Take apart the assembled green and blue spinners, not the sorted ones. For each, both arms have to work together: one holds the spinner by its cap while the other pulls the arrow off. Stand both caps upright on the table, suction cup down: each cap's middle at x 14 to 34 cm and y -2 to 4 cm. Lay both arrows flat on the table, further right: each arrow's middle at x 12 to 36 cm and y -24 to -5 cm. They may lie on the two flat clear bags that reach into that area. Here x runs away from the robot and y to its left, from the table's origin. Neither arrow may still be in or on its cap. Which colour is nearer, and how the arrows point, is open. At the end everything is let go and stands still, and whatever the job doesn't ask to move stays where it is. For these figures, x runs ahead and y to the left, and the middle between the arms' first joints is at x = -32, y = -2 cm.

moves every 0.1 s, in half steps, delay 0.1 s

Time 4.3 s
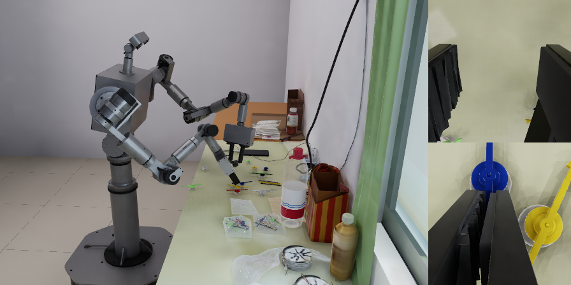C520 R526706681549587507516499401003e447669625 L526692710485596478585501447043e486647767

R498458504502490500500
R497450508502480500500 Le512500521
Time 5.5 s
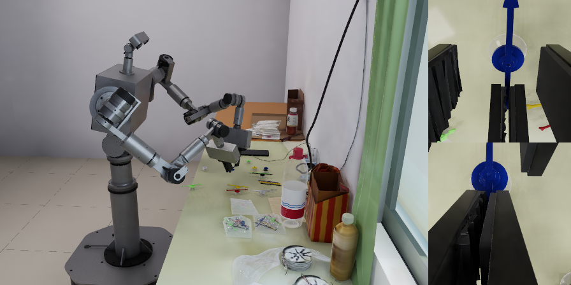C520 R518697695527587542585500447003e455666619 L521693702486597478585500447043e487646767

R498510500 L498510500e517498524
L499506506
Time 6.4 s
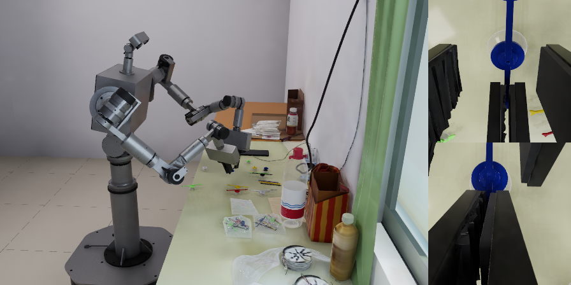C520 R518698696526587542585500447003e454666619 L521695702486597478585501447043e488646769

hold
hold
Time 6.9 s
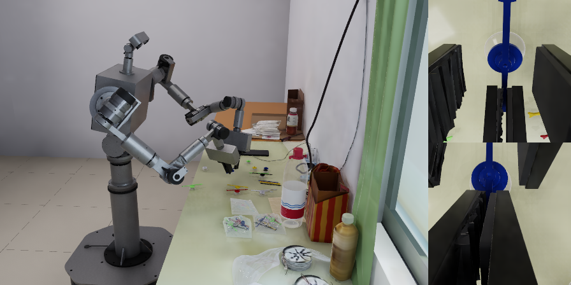C520 R518698696526587542585500447003e454666619 L521697702486597478585501448038e488646769

L504522498
L502518498e512498517
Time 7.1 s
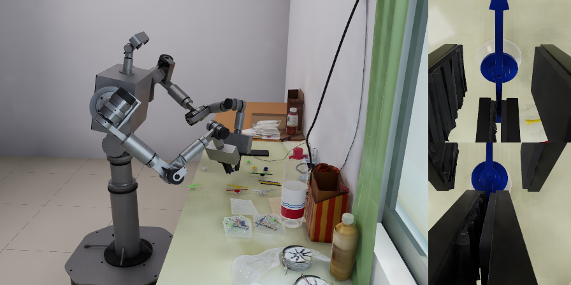C520 R518698696526587542585500447003e454666619 L522699701486596478585501448037e488645769

L500514500e512496521
L503510506502500498480
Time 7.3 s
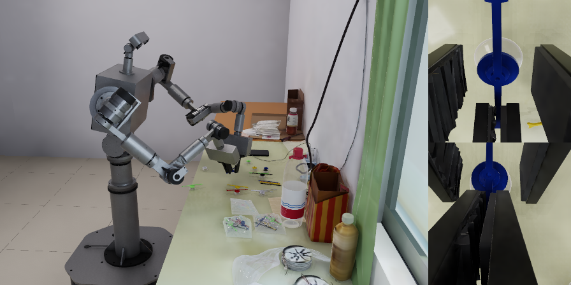C520 R518698696526587542585500447003e454666619 L522701700485596478585500447037e489645770

L500504502500500500480
L500500500500500500494
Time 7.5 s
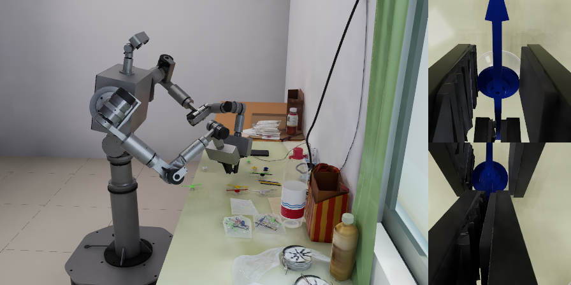C520 R518698696526587542585500447003e454666619 L522702701486597478585500447023e490645771

L500498498500500500494
L500500500500500500494
L500500500500500500504
R500496500
R500488500
R500484500
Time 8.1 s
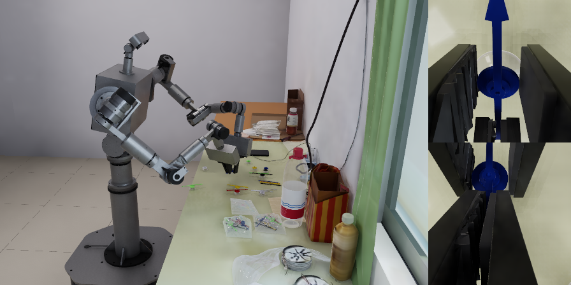C520 R518698695526587542585500447003e455666619 L522702701486596478585501447023e490645771

R502482502
R502484502
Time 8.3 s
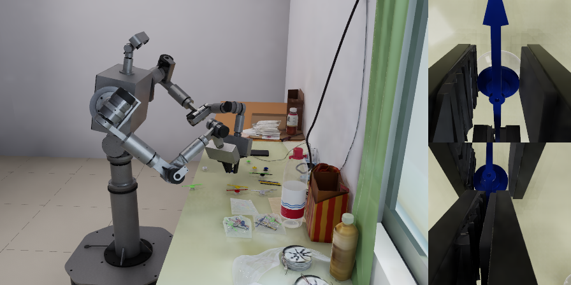C520 R518697695526587542585499447003e455666619 L522702701486596478585500447023e490645771

R500484500e495500513
R500490500e493502513
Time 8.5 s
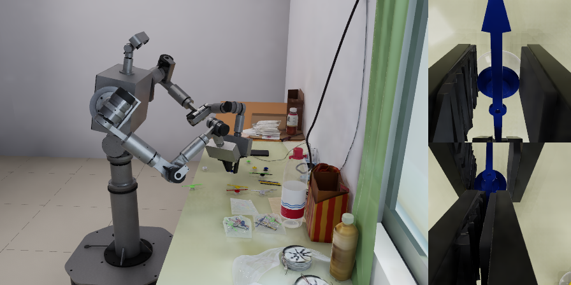C520 R518695695526587542585500447003e456665620 L522702701486596478585500447023e490645771

hold
hold
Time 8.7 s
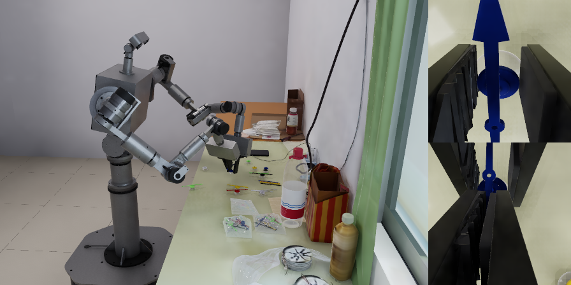C520 R518693696527587542585500447003e455665621 L522702701486596478585500447023e490645771

hold
R493498489 L508496513
R485496476 L515490526
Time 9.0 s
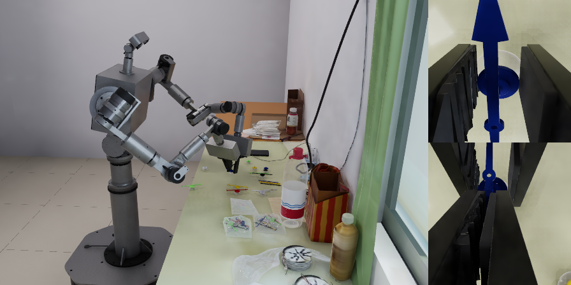C520 R517693696526587542585500447003e455666621 L522702701486596478585500447023e490645772

R474494451500502500500 L531490511500492500500
R462490430500504500500 L541492491500486500500
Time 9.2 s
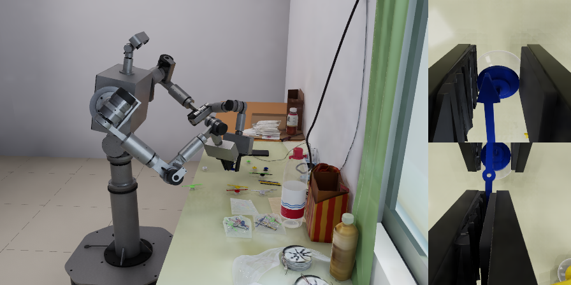C520 R515693692527587542585499447003e453667618 L525701704486597478586501448023e491645773

R496498426500526500500 L547500471500480498500
R530508428500546500500 L549510454500474500500e514446464
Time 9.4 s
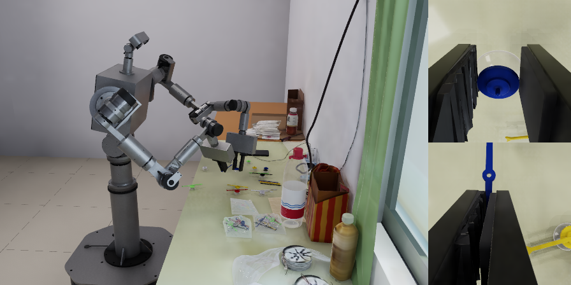C520 R512692684529587541582500443003e451669614 L529701702488597477589500454023e493641771

R543510437500558500500e473512509 L527520471500484500500e507466477
R552512444500566500500e479508525 L509528495
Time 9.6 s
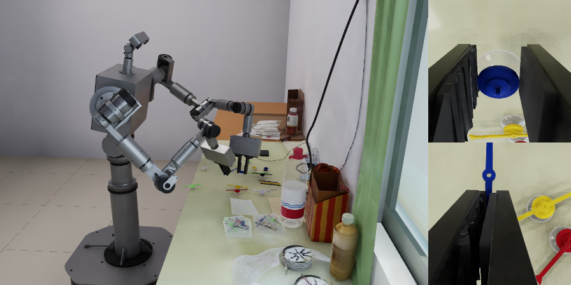C520 R517693676536587534569500427003e448671613 L534702697490596475593500462023e494637768

R551512450500564500500 L500530502
R550510448500564500500 L500522500
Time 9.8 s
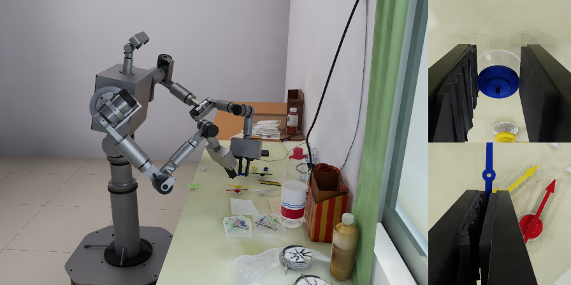C520 R523694669544587523548500412003e446671615 L535705697490596476593500464023e493636767

R552510448500564500500 L500510500500500500514
R556510447500564500500 L498502500500500500512
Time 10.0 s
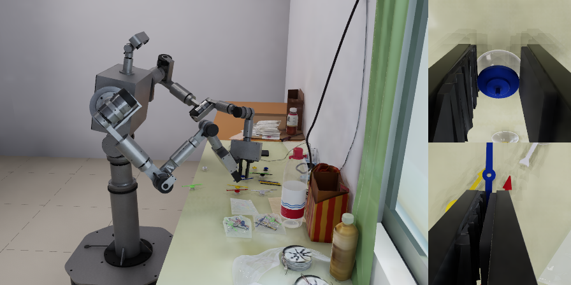C520 R528695663548587511524500403003e447671618 L535707697490596476593500464028e493637767

R545528457500550500500
R533544468500536500500 Le509492505
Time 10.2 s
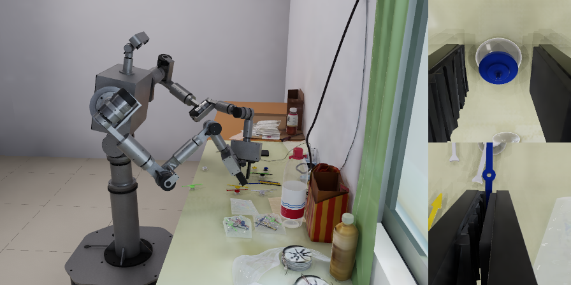C520 R535697658550586500501500400003e448669621 L534707697490596476593500463036e493637767

R514544484500518500500 Le509490507
R502536498 L504502504
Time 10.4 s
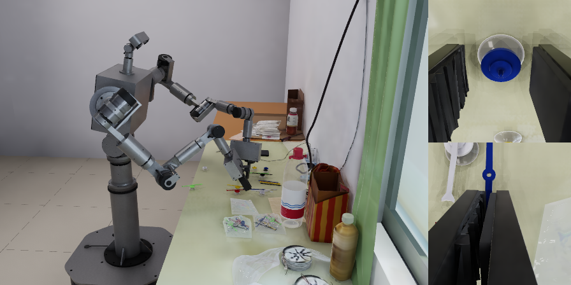C520 R538702655550586494489500401003e448669623 L534707697490597476593500463035e493636767

R498526500e500504484
R498520498e504502483
